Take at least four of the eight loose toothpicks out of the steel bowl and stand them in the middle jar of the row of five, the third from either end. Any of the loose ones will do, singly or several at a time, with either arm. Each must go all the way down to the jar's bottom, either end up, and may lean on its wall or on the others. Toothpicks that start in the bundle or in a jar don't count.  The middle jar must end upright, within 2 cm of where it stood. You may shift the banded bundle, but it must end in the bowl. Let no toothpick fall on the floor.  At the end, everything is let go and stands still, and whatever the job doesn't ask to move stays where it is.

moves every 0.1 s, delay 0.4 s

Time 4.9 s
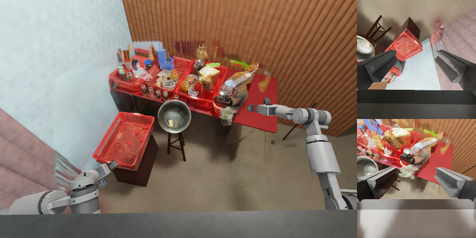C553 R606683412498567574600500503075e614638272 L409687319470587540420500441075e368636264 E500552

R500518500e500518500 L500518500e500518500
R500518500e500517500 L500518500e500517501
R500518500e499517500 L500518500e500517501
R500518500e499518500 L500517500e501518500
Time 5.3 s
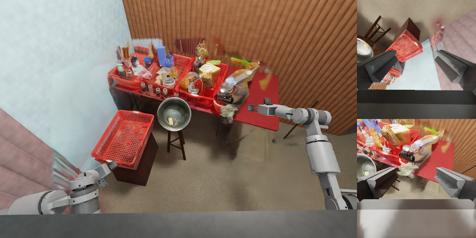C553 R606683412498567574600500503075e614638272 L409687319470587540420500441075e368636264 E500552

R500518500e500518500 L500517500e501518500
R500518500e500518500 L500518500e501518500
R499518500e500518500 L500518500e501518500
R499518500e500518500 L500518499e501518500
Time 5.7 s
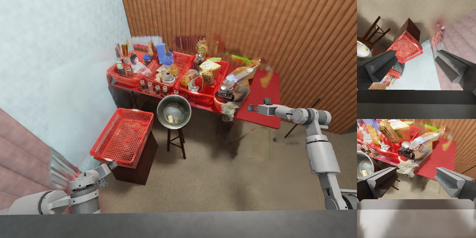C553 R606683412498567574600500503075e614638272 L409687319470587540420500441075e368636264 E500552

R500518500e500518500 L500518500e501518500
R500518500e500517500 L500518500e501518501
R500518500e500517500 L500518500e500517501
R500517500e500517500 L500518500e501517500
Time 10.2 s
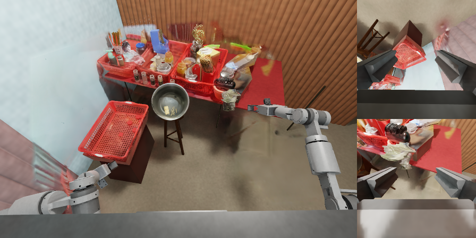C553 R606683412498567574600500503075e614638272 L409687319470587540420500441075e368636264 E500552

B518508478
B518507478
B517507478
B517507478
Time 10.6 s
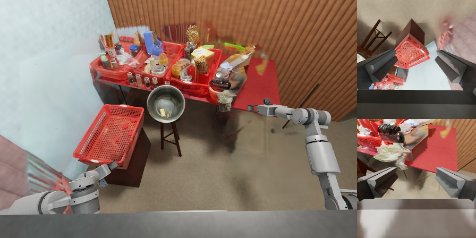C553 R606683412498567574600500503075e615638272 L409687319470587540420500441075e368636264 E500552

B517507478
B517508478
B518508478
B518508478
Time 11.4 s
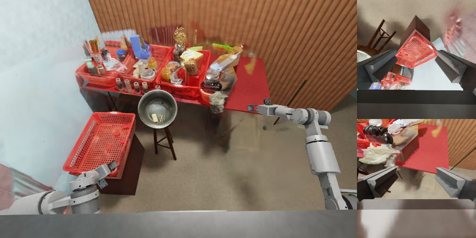C553 R606683412498567574600500503075e615638272 L409687319470587540420500441075e368636264 E500552

B517508478
B517508478
B518508478
B518508478
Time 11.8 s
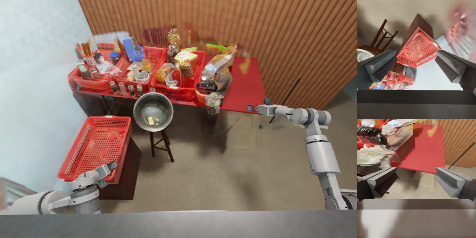C553 R606683412498567574600500503075e614638273 L409687319470587540420500441075e367636264 E500552

B518508478
B518507477
B517507477
B517507477
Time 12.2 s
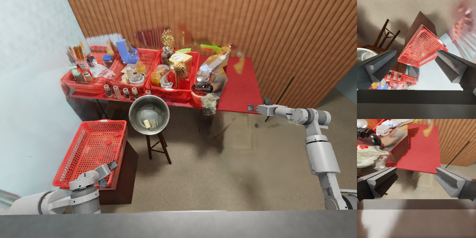C553 R606683412498567574600500503075e614638272 L409687319470587540420500441075e368636264 E500552

B517508478
B517508478
B518508478
B518508478
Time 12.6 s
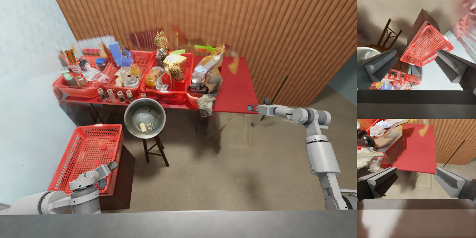C553 R606683412498567574600500503075e614638273 L409687319470587540420500441075e367636264 E500552

B518508478
B517508478
B517508478
B517507478
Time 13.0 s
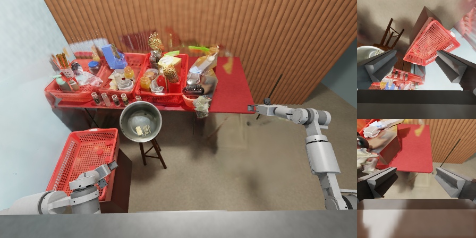C553 R606683412498567574600500503075e614638272 L409687319470587540420500441075e368636264 E500552

B517507478
B517507478
B517507478
B517508478
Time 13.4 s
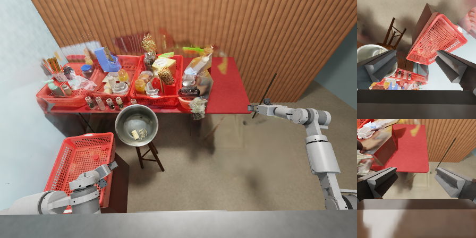C553 R606683412498567574600500503075e614638272 L409687319470587540420500441075e368636264 E500552

B518508477
B518508477
B518507477
B518507478
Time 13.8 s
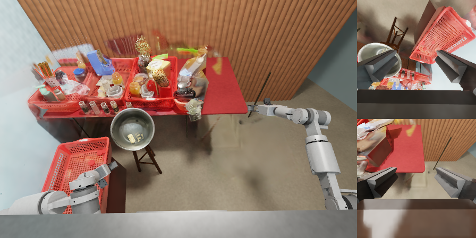C553 R606683412498567574600500503075e614638272 L409687319470587540420500441075e368636264 E500552

B517507478
B517507478
B518506478
B518506478
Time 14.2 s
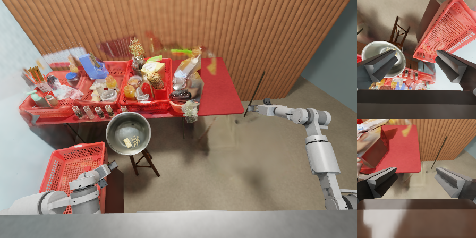C553 R606683412498567574600500503075e614638272 L409687319470587540420500441075e368636264 E500552

B518506478
B518506478
B518506478
B518506478
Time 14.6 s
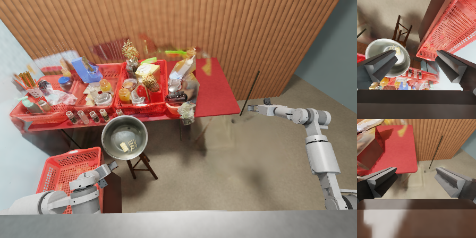C553 R606683412498567574600500503075e614638272 L409687319470587540420500441075e368636264 E500552

B518506478
B518506477
B518506477
B518506478
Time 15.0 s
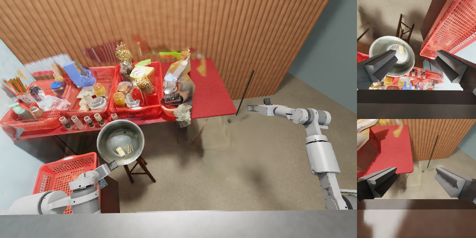C553 R606683412498567574600500503075e614638272 L409687319470587540420500441075e368636264 E500552

B518506478
B518506478
B518506478
B518506478
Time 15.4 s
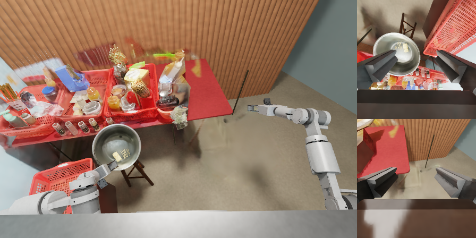C553 R606683412498567574600500503075e614638272 L409687319470587540420500441075e368636264 E500552

B518506478
B519506478
B519506477
B519506477
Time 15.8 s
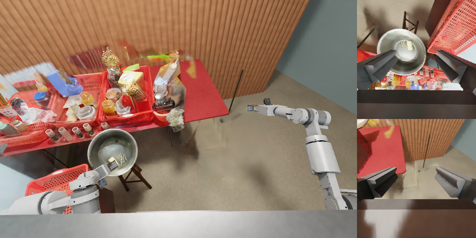C553 R606683412498567574600500503075e614638272 L409687319470587540420500441075e368636264 E500552

B518506477
B518506478
B513504484
B509503489
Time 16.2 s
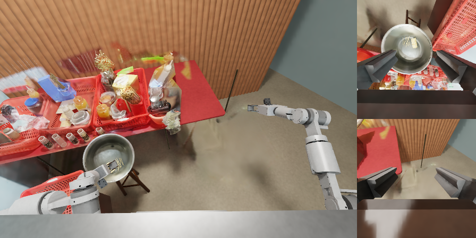C553 R606683412498567574600500503075e614638272 L409687319470587540420500441075e368636264 E500552

B505501494
hold
hold
hold
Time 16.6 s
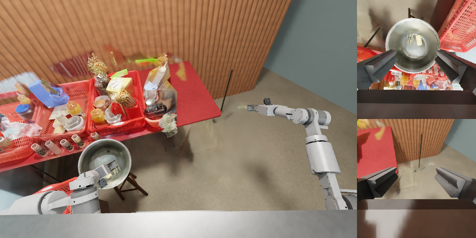C553 R606683412498567574600500503075e614638272 L409687319470587540420500441075e368636263 E500552

hold
L498508509
L495516517
L492523523500499500500
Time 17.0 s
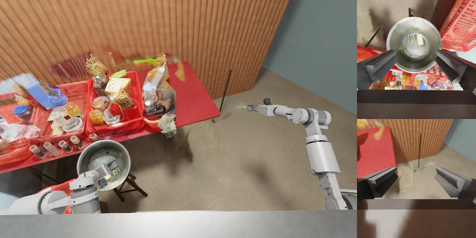C553 R606683412498567574600500503075e614638272 L409687319470587540420500441075e367636265 E500552

L491529529
L491532530501499499500
L491533528e494498504
L492535524e498499503
L493537522
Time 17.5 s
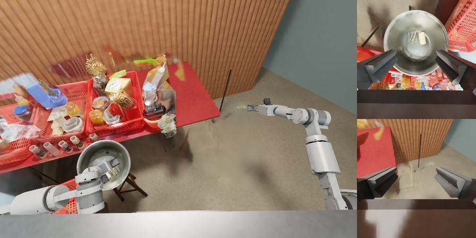C553 R606683412498567574600500503075e614638272 L406697328470587540420500440075e364635267 E500552

L495540518
L496541515
L497531509500499500500
L499520506
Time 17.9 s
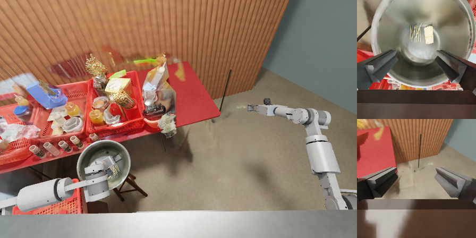C553 R606683412498567574600500503075e614638272 L403712339471587540420501440075e362634269 E500552

L500510503
L500502500
hold
hold
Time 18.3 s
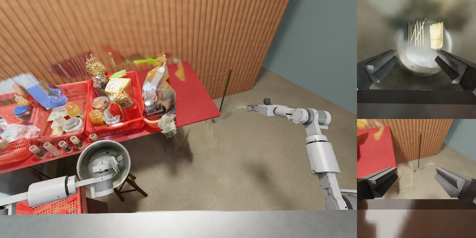C553 R606683412498567574600500503075e614638272 L400725344470586540421501439075e363634271 E500552

hold
hold
L501509499500500500479
L501517498500500500479
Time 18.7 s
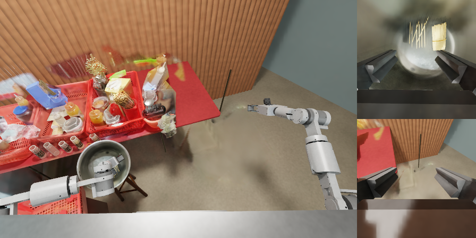C553 R606683412498567574600500503075e614638272 L400725344470586540421501439075e363634271 E500552

L499519501500500500485
L497520504
L497516505
L497513505
L497509504
L497506503
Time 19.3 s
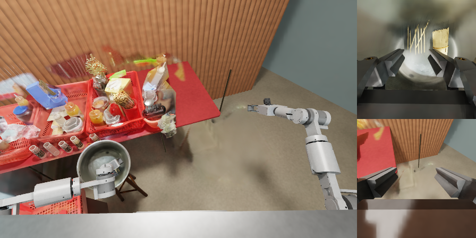C553 R606683412498567574600500503075e614638272 L399733344470587540421501438052e365634271 E500552

L499505502
L500504501
hold
hold
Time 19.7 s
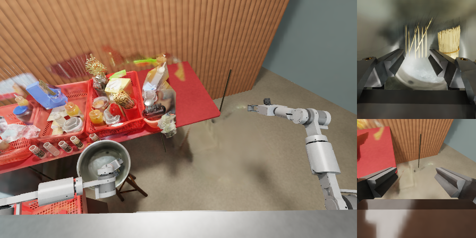C553 R606683412498567574600500503075e614638273 L398737346470586540421501439052e366634272 E500552

hold
hold
hold
B502500493
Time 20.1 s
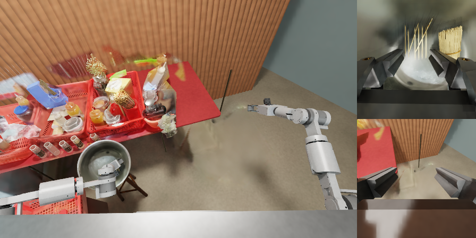C553 R606683412498567574600500503075e614638272 L399737347470586540421501438054e366634272 E500552

B502500493
hold
hold
hold
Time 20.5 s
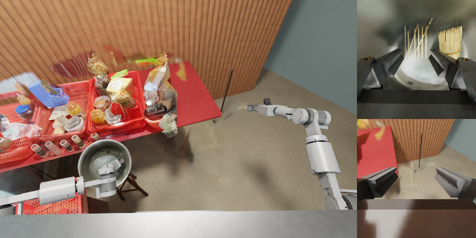C553 R606683412498567574600500503075e614638272 L399737347470586541421501439054e366634273 E500552

hold
hold
hold
hold
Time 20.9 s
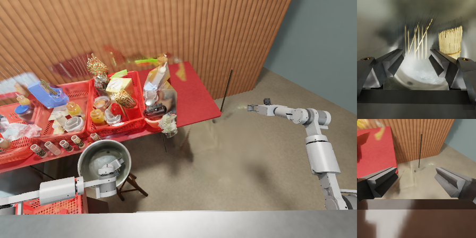C553 R606683412498567574600500503075e615638272 L399737347470586540421502438054e366634273 E500552

hold
L501499500500501500479
L501498499500501500479
L502500500500500500485
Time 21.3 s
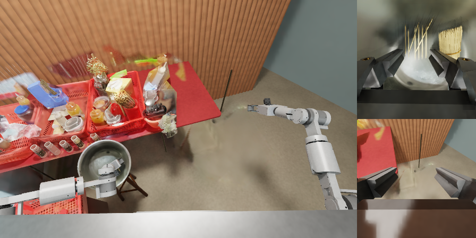C553 R606683412498567574600500503075e614638272 L399737347470586540422501438054e366634272 E500552

L500501499
L500500499
L499502501
hold
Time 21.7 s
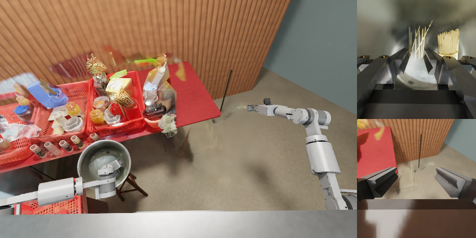C553 R606683412498567574600500503075e615638272 L400737346470586540421502438030e366634272 E500552

hold
hold
hold
L500500500500500500495
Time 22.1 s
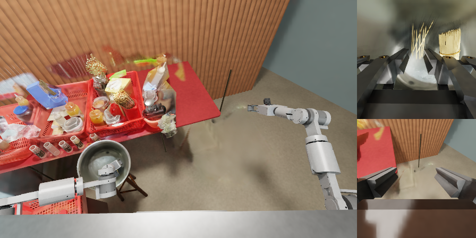C553 R606683412498567574600500503075e614638272 L399737346470586540421502438032e366634272 E500552

L501499499500500500495
L501499500500501500495
L500500501500501500495
L500501501500500500495
L500502500500500500495
L501501500500500500495
L501501501500500500495
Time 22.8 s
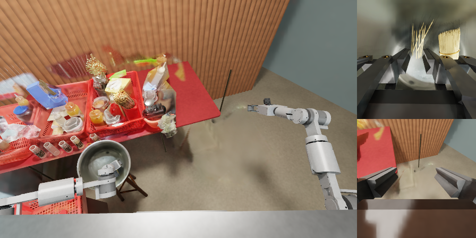C553 R606683412498567574600500503075e614638272 L399736346470587540421501439026e366634272 E500552

L500501501500500500495
L500501501500500500495
L501500500500500499495
L501501500500500499495
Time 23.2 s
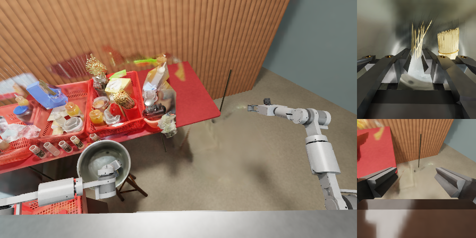C553 R606683412498567574600500503075e614638272 L399736345470586540421501439020e366634272 E500552

L501501501500500500495
L501501501500501500495
L501501501500501500495
L501501500500500500509
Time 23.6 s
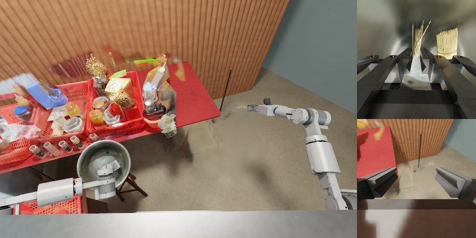C553 R606683412498567574600500503075e614638272 L399736345470587540421501438016e365634272 E500552

hold
hold
L502497500501501501505
L503494498503501502500
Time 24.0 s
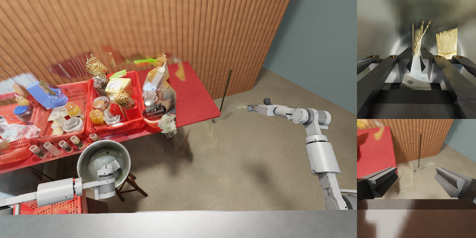C553 R606683412498567574600500503075e614638272 L399736345470587540421501438015e365634272 E500552

L505489495506502503500
L506484492508503505500
L505484493509503506500
L503484495509503506500
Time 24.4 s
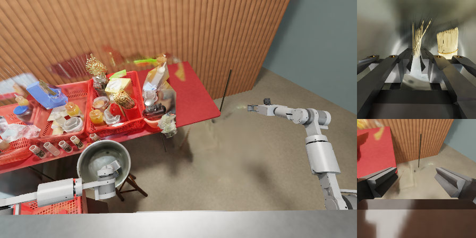C553 R606683412498567574600500503075e614638272 L399735346469585542421502439015e366635270 E500552

L501485497509503506500
L500486499509503506500
L499486500509503506500
L497487501509503506500
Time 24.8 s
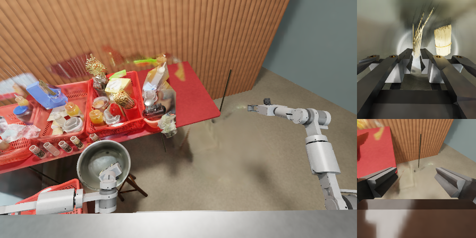C553 R606683412498567574600500503075e614638272 L401728343464576554418503443015e367636266 E500552

L497487502509503506500
L497487503509503506500
L497488504509503506500
L496488504509503506500
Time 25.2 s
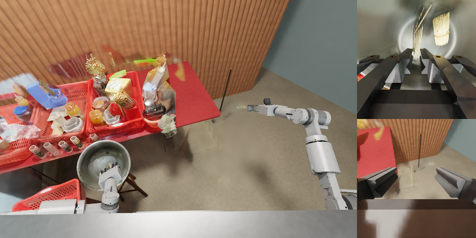C553 R606683412498567574600500503075e614638272 L400721343461564566415503447015e369637263 E500552

L496488503509503506500
L495488504509503506500
L495488504509503506500
L495488504509503506500
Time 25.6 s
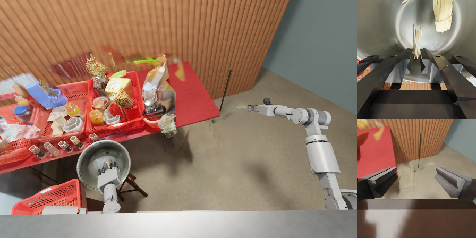C553 R606683412498567574600500503075e614638272 L398716344458551576413502451015e370637262 E500552

L497491504507502505500
L498494503505502503500
L499497501503501502500
hold
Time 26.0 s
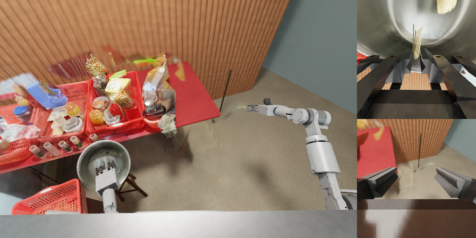C553 R606683412498567574600500503075e614638272 L396710346458536583411500455015e372637261 E500552

hold
hold
hold
L498491502
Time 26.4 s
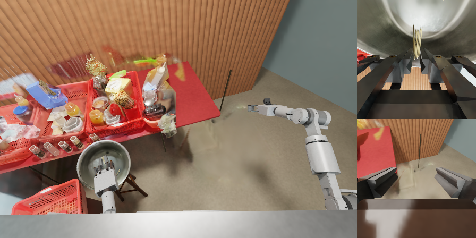C553 R606683412498567574600500503075e614638272 L395708346458530585410499456015e372638261 E500552

L495481502
L491469503501501500500
L486461504502502501500
L481460506
L477461507501501500500
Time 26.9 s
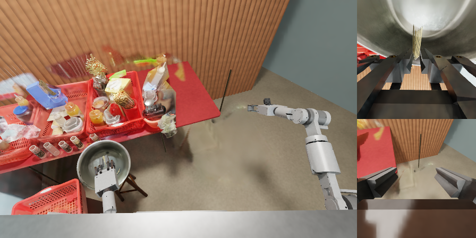C553 R606683412498567574600500503075e614638272 L396704346458530586410500456015e369637261 E500552

L472465508502502500500
L466471509502503501500
L461479511502503501500
L458484513
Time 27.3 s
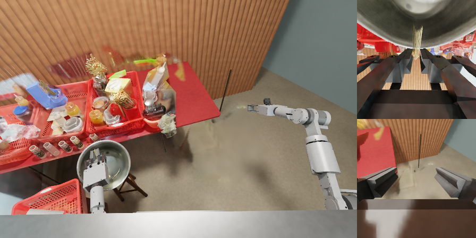C553 R606683412498567574600500503075e614638272 L388687348460529587409501458015e355632262 E500552

L457492513501502502500
L456497513501503502500
L456502514501502501500
L457507515501501501500
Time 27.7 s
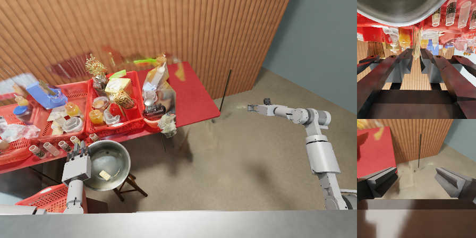C553 R606683412498567574600500503075e614638272 L372676353463526589408501461015e338623263 E500552

L458513516501501501500
L460517516501501501500
L463521516501501502500
L465524516
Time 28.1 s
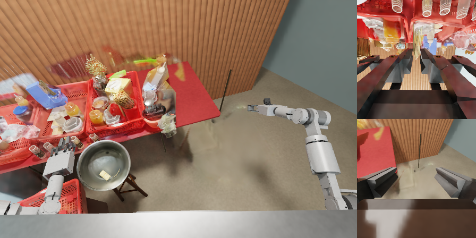C553 R606683412498567574600500503075e614638272 L354677359465524591407501464015e326613265 E500552

L468527517501500501500
L469529517
L478521512501499501500
L487513507
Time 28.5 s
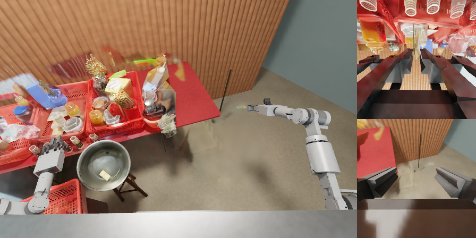C553 R606683412498567574600500503075e614638272 L337686365466522591406500465015e323609267 E500552

L495507504
L500502502
hold
hold
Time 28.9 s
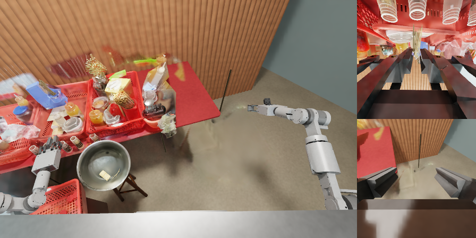C553 R606683412498567574600500503075e614638272 L326695370464520591407500464015e325611269 E500552

hold
L499501503
L499502506
L498504510
L498505513
L499508511
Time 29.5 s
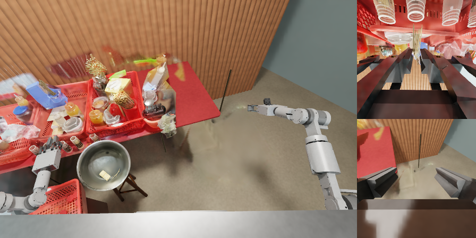C553 R606683412498567574600500503075e614638272 L325695371464520591407500464015e326612270 E500552

L500512508
L500514502
L502514497
L503515496
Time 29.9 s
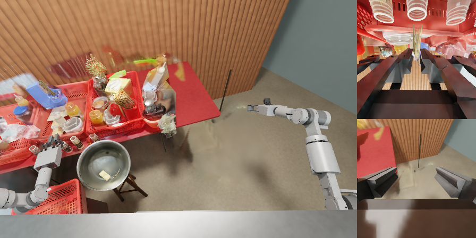C553 R606683412498567574600500503075e614638272 L324698376464520591407499464015e329614271 E500552

L503515497
L502515498
L502515498
L502511499
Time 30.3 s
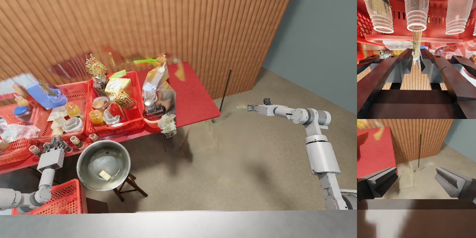C553 R606683412498567574600500503075e614638272 L324703375464520591407500463015e333617272 E500552

L501507499
L501503500
hold
hold
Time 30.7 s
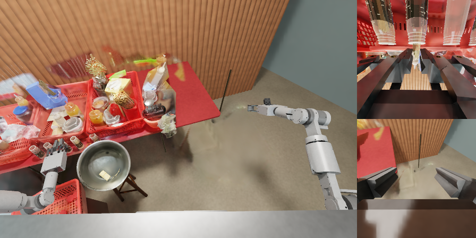C553 R606683412498567574600500503075e614638272 L325709374464520591407500464015e338621271 E500552

hold
L501501500500500500514
L501501500500500500510
L500500501500500500507
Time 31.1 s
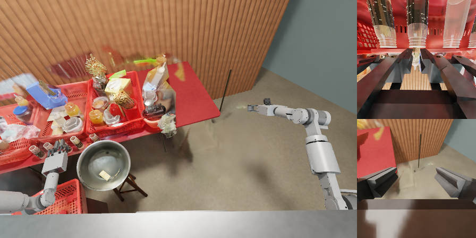C553 R606683412498567574600500503075e614638272 L325710374464520591407500464015e339622271 E500552

hold
hold
hold
L501493498
